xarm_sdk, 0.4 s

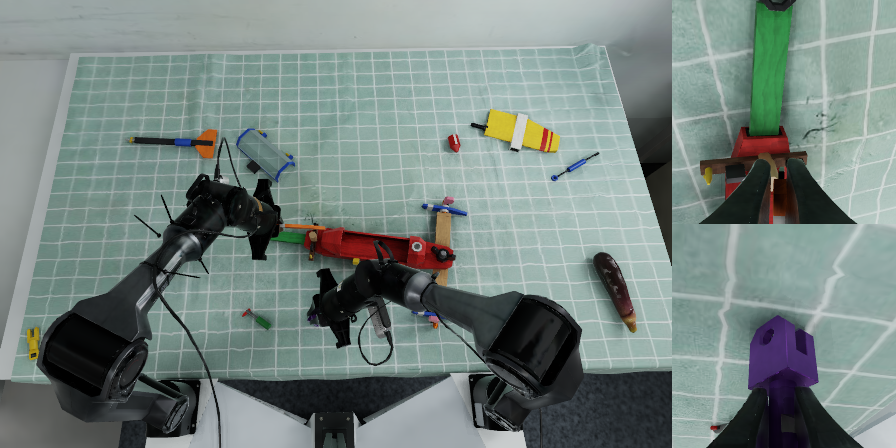R 149 35 46, -13 50 -86, -97 -26 0, 11. L 315 107 115, 19 -26 -94, 97 -6 22, 6. Camera 6 0 928, 36 -1 -93, -2 -100 0
right.set_servo_cartesian([148.6, 34.8, 45.7, -179.8, 30.8, -75.1])
right.set_gripper_position(93)
left.set_servo_cartesian([315.0, 107.1, 114.7, 166.9, 14.1, 82.9])
left.set_gripper_position(47)

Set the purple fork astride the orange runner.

right.set_servo_cartesian([149.3, 34.6, 59.0, -179.8, 30.9, -75.1])
right.set_gripper_position(0)
left.set_gripper_position(0)
